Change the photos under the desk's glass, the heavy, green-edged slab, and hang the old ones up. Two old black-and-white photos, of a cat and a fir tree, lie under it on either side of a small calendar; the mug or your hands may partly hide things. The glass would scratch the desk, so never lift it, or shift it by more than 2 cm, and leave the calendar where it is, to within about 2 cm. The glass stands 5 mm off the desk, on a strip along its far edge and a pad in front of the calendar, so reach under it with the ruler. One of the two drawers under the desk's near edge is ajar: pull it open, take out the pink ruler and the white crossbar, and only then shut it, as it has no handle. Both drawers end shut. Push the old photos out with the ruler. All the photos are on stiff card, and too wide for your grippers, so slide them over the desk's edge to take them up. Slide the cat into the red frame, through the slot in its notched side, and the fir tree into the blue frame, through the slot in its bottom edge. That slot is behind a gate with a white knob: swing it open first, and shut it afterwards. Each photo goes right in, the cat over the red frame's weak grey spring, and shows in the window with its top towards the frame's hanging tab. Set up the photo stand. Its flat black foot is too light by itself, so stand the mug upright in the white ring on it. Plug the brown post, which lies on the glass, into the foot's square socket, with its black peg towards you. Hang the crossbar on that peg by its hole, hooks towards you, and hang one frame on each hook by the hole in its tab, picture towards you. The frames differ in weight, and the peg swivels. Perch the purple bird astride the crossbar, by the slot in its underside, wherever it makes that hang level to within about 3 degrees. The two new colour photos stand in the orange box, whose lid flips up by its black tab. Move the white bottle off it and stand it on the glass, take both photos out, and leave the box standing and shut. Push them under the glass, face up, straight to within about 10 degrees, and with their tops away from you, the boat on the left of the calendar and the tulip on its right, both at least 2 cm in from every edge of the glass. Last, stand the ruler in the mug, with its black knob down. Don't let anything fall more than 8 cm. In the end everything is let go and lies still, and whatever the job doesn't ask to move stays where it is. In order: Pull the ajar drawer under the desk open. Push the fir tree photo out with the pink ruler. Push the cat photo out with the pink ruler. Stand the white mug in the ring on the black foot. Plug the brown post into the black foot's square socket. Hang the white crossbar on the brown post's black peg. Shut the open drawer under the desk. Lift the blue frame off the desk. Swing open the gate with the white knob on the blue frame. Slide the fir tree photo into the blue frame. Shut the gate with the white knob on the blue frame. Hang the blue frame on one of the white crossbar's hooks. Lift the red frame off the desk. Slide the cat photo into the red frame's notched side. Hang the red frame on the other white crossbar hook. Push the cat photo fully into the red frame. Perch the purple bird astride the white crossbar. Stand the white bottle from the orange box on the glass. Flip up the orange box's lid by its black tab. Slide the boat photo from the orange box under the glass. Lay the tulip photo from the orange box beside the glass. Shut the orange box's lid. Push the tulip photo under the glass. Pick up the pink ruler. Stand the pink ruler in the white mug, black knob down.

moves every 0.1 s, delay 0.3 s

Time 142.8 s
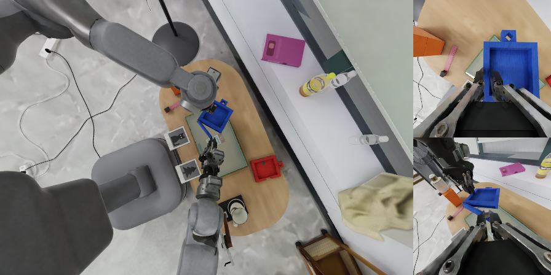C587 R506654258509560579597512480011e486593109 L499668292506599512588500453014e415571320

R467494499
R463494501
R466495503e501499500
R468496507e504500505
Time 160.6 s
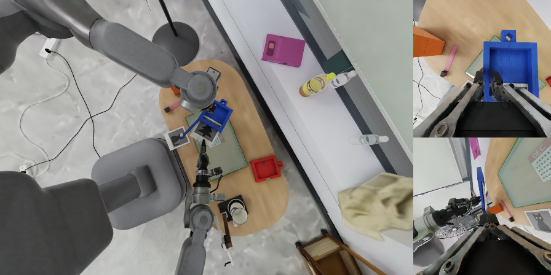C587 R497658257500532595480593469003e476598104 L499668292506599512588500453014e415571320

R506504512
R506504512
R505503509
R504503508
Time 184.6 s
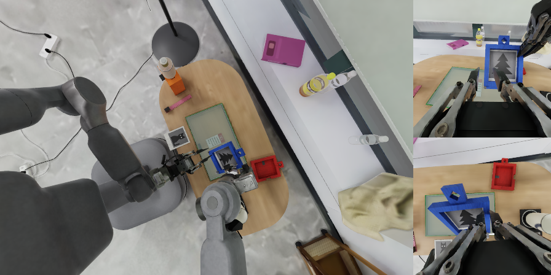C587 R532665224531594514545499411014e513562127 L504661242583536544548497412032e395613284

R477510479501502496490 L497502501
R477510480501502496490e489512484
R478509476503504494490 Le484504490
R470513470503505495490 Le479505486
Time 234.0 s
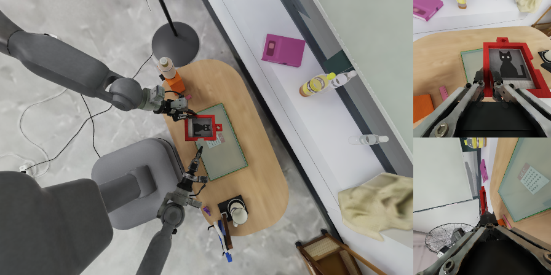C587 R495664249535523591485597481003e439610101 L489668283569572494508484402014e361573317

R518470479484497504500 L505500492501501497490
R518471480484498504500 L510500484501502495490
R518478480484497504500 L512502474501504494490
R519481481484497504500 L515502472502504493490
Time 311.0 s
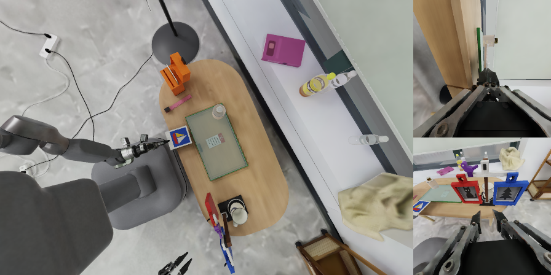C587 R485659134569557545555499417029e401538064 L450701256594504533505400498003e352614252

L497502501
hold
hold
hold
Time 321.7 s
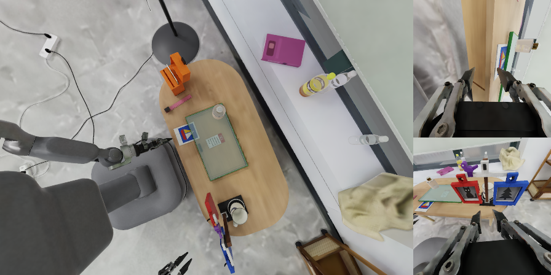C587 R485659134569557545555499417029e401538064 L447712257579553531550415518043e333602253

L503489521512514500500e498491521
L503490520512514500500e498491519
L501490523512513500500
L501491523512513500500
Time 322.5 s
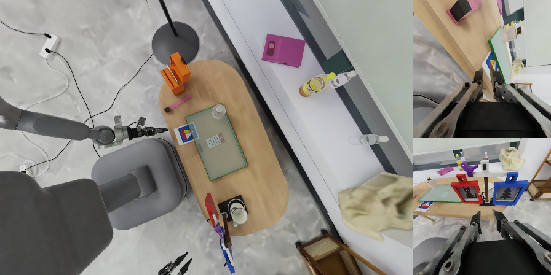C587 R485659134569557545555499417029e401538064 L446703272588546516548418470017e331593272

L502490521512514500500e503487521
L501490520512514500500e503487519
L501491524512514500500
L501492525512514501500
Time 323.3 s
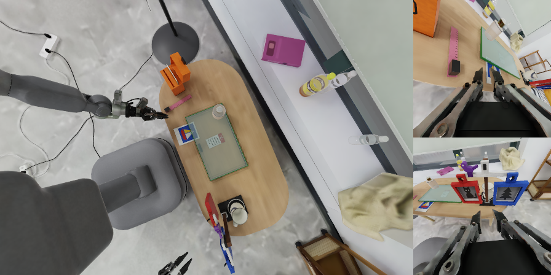C587 R485659134569557545555499417029e401538064 L447694288589544494526437427017e335582293

L501491524513514500500
L501491523513513500500
L502491524512513500500
L502491524512514501500
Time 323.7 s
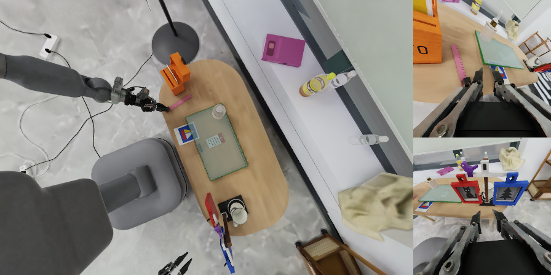C587 R485659134569557545555499417029e401538064 L448690297587546483509451413017e339576302

L501491525513514501500
L501491524513513500500e507490510
L501492523512513500500e506493508
L503490525512513500500
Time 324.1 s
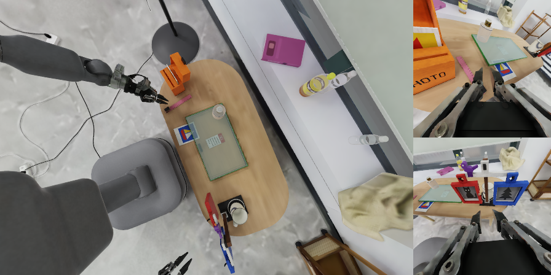C587 R485659134569557545555499417029e401538064 L449686306582550474490468406017e342571308

L504489528513513500500
L503489527513513499500
L503490526513513499500
L502490526513513500500
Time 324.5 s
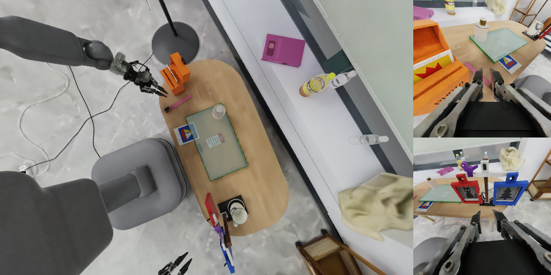C587 R485659134569557545555499417029e401538064 L449682314576556467470484406017e345567312

L503489525512513500500
L503490525512513500500
L503490525512513500500
L502490525513513500500
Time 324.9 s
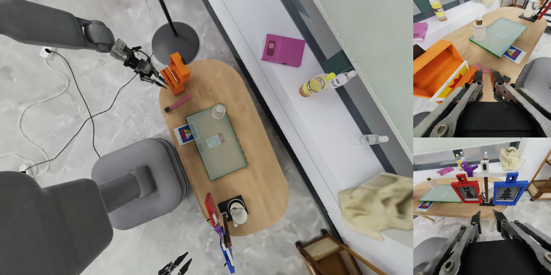C587 R485659134569557545555499417029e401538064 L450678323569562463451502413017e349563316

L502490525512513500500
L502493516507508500500e503504500
L503494515506505499500
L501496512506507500500
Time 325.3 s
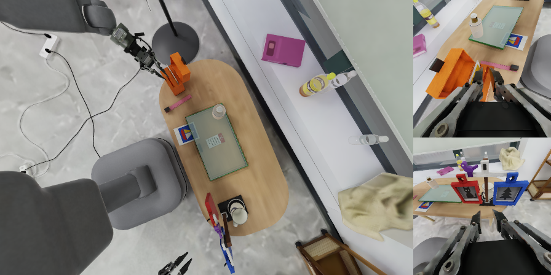C587 R485659134569557545555499417029e401538064 L451674332561569461434516426017e352562318

L501495513506507500500
L504495511505504499500
L501497508504503500500
L501497508504504500500
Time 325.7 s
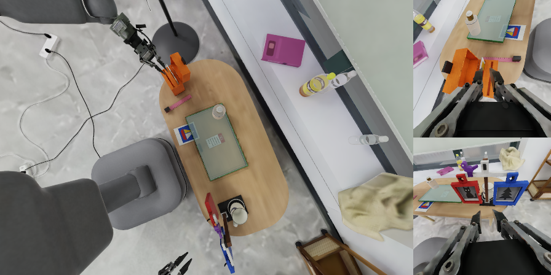C587 R485659134569557545555499417029e401538064 L451671337556573461426522436017e353563319

L501496509504504500500
L501497509504504500500
L500498508504504500500
L500499505e499505498
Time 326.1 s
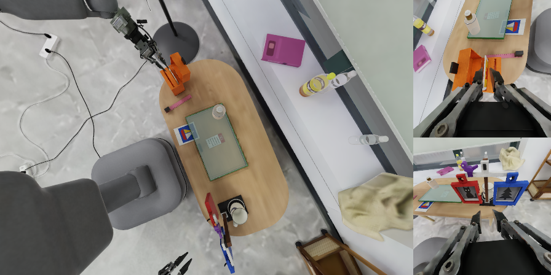C587 R485659134569557545555499417029e401538064 L452670340554575462423526442017e354562319

L499500502e498505497
hold
L499502501
L499502500
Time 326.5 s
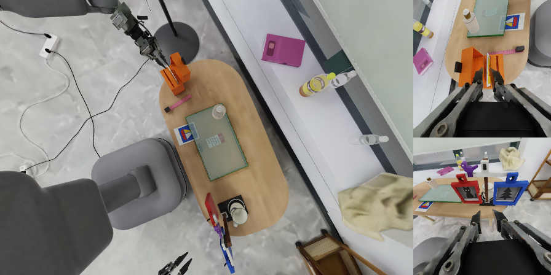C587 R485659134569557545555499417029e401538064 L452669342552577463420529447017e355563319

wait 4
L500502500504499504500
L501503500508498508500
L504499495510499511500
L503500493511499512500
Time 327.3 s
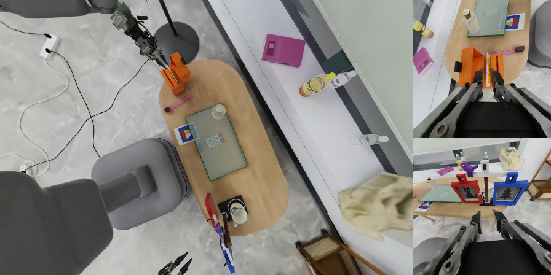C587 R485659134569557545555499417029e401538064 L452669343551578464420528447017e355563319

L506499492511500512500
L506500493511499512500
L508499492511499512500
L506500491511499512500
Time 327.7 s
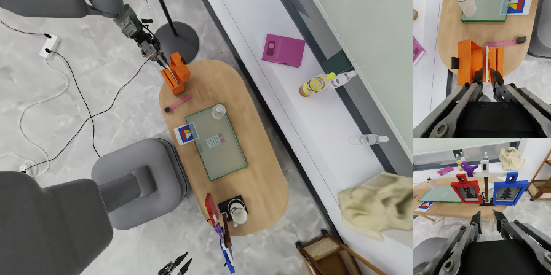C587 R485659134569557545555499417029e401538064 L451671343538590479418522447017e355559320

L509499492511499511500
L508499492511499512500
L508500492511499512500
L508500493511499512500
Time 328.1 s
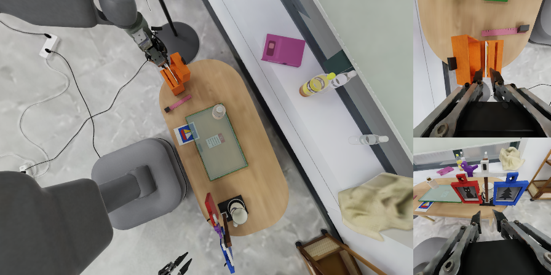C587 R485659134569557545555499417029e401538064 L452671343519598497416514448017e359563321

L507500493511499512500
L508500493511498512500
L507501494511498512500
L506502496511499512500
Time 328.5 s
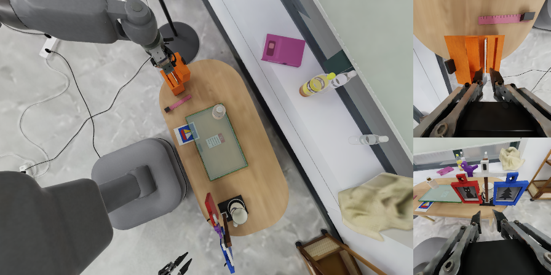C587 R485659134569557545555499417029e401538064 L453672342499599515415507447017e368572320

L504510498507499508500
L503516498503499503500
L498516501
L498510501501500501500e506498501
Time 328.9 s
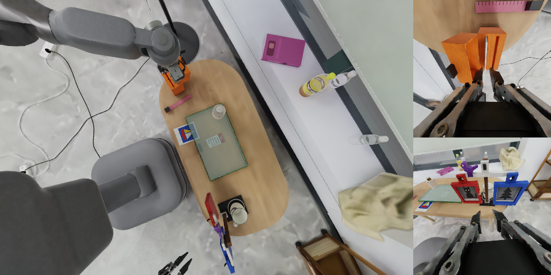C587 R485659134569557545555499417029e401538064 L455673340482594529416501446017e381579319

L498509500e505497502
L499507503
L499508502
L500508500
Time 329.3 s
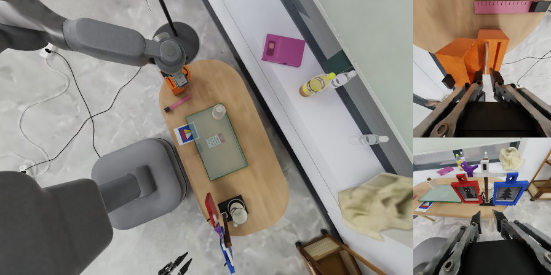C587 R485659134569557545555499417029e401538064 L455678340480593531416500445017e385581319

L498509499
L498509499
L498507499
L499504499
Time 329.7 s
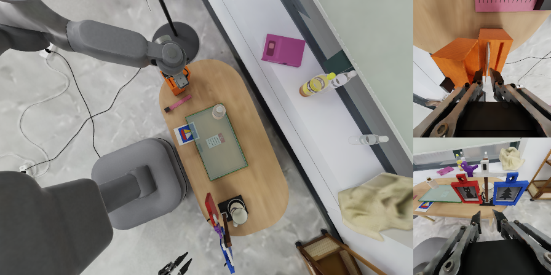C587 R485659134569557545555499417029e401538064 L455681340480593532416501445017e386581318

L499502500
hold
hold
hold
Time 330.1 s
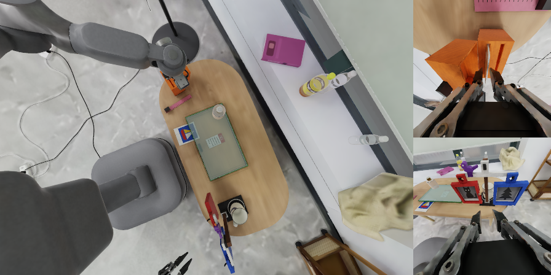C587 R485659134569557545555499417029e401538064 L455682340480593532416501445017e386582318

L499501499500500501484
L500501499500500500484
L501500500500500500491
hold
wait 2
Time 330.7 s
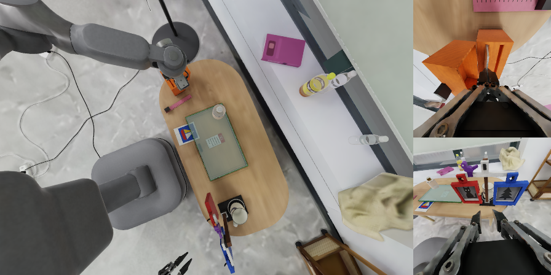C587 R485659134569557545555499417029e401538064 L455683340479593532416500445003e386582318

L500482501
L500465501
L503451502
L504446501
L505446501
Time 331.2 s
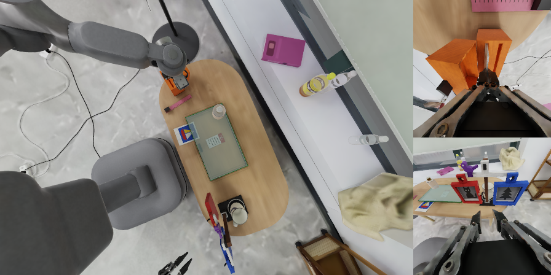C587 R485659134569557545555499417029e401538064 L454679340478593531416499445003e386580319

L503447503
L502455502
L501461504
L494472516
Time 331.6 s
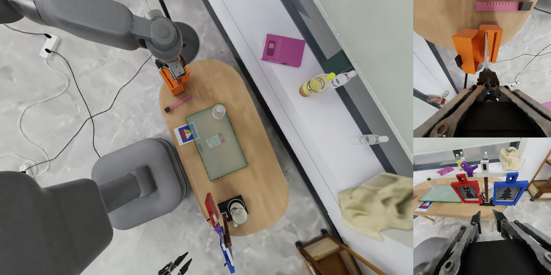C587 R485659134569557545555499417029e401538064 L455659340479593530417499445003e385566326

L490480528
L487487528
L487488527497496498498
L485488527494492496498
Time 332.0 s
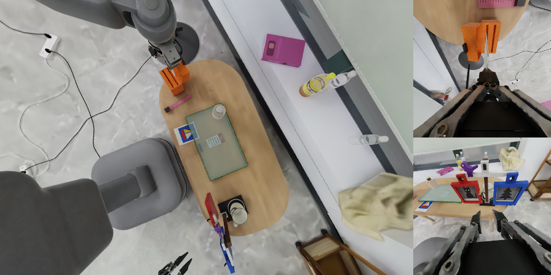C587 R485659134569557545555499417029e401538064 L454645344479593531416499446003e383552329

L490497509492488495498e486488500
L497509484490486495498e494493500
L500513473489486495498
L500512473489486495498
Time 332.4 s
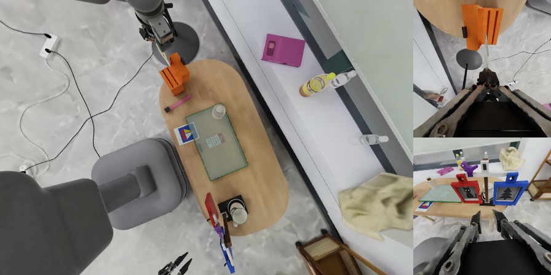C587 R485659134569557545555499417029e401538064 L448641352481595523420498440003e377548329

L499513474489486495498
L500513473489486495498
L498513474489486495498
L498514474490485496498
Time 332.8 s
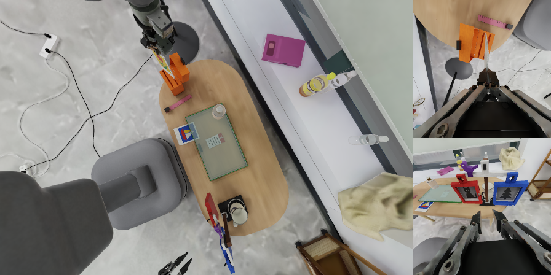C587 R485659134569557545555499417029e401538064 L449647340486599503433493426003e374547329

L497513474490485497498
L497513475490486497498
L497513475490486496498
L498514471489486495498
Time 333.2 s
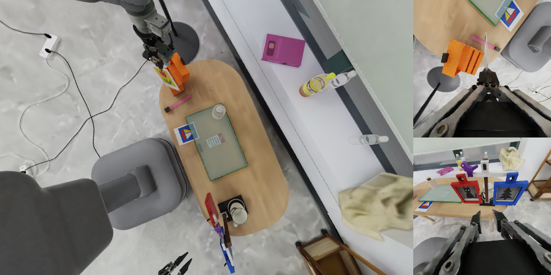C587 R485659134569557545555499417029e401538064 L451652327496598482449483416003e371543329

L498514470488487495498
L498514470488487495498
L498514471488487495498
L497514470488487495498
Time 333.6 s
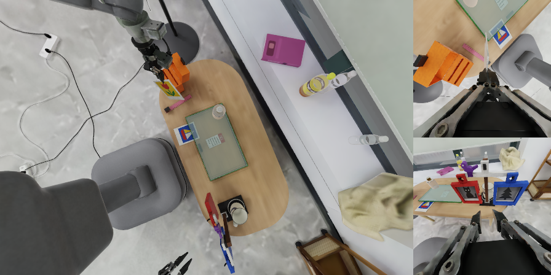C587 R485659134569557545555499417029e401538064 L452658316509594467466472410003e368541328

L497515469488486496498
L495516469488487496498
L496515469488487496498
L495515469488487496498
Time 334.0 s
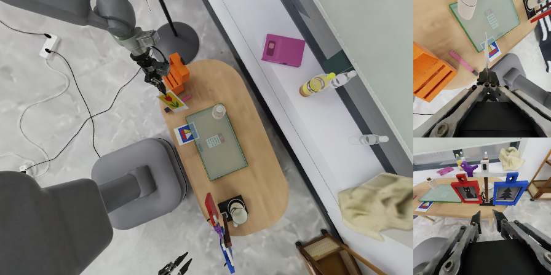C587 R485659134569557545555499417029e401538064 L454663303526585454480458411003e365542327

L496515468488487496498
L496516467488487496498
L496516466488487496498
L495516466487487496498
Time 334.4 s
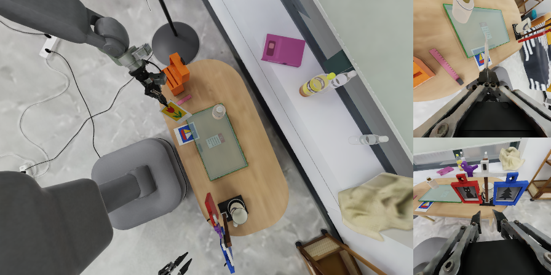C587 R485659134569557545555499417029e401538064 L455668292543573447494444417003e364544327

L496516467487487496498
L496517469488487496498
L496516469488487496498
L495516468488488496498
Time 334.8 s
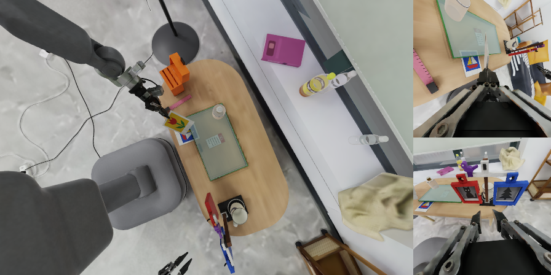C587 R485659134569557545555499417029e401538064 L456673279560559446504430429003e367550327

L495517468488488496498
L496517468488487496498e501541486
L497517469488487496498e498544481
L498515470487486495498
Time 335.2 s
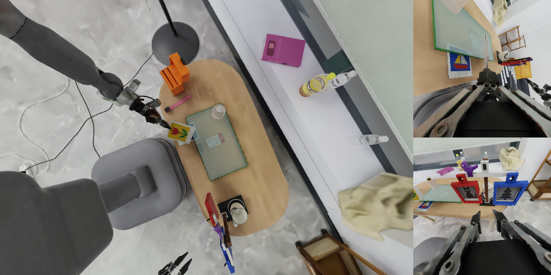C587 R485659134569557545555499417029e401538064 L457678266574544450510418444003e371562325

L498516471488487495498
L498517470488487496498
L499516472488486495498
L499515471488486495498e484544456
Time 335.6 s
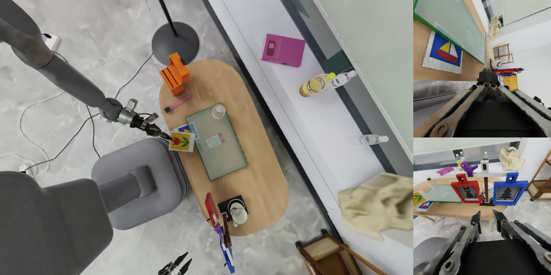C587 R485659134569557545555499417029e401538064 L458684254587529459513408462003e372580317

L498517472489487496498e481541451
L499517474489486496498
L500517473489486496498
L501517470490488496498
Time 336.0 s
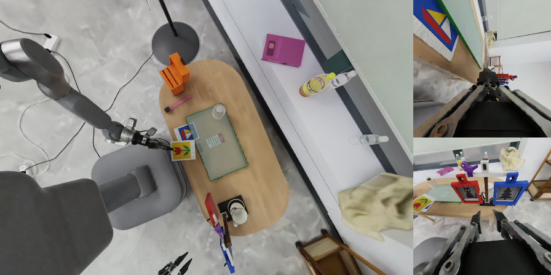C587 R485659134569557545555499417029e401538064 L459689241595515473510402482003e369598301

L500514479494492497498
L503514481497495499498e495515461
L507515479499497500498e497513462
L509513476498497500498
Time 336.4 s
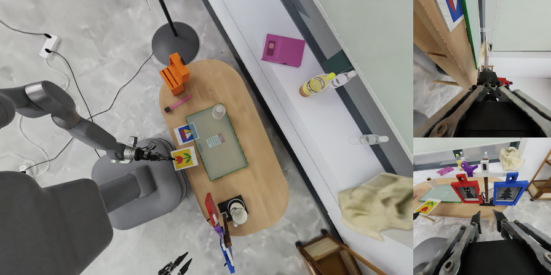C587 R485659134569557545555499417029e401538064 L460694228599505489505400499003e367612280

L507511481
L505510487
L504508489
L505505490e501504483
